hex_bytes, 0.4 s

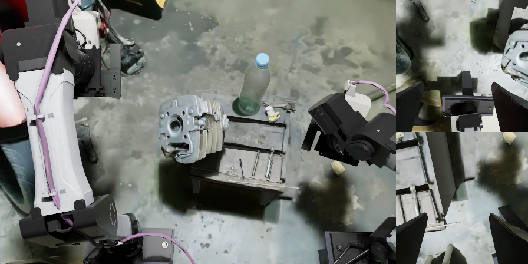R 311 742 294, 15 86 49, 94 3 -34, 78. L -217 570 351, 1 89 45, 100 -1 0, 87. Camera 872, 0 91 41, 100 0 0

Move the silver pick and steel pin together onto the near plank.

89A8EE7B27EA7DA7EA000800800800800800800000
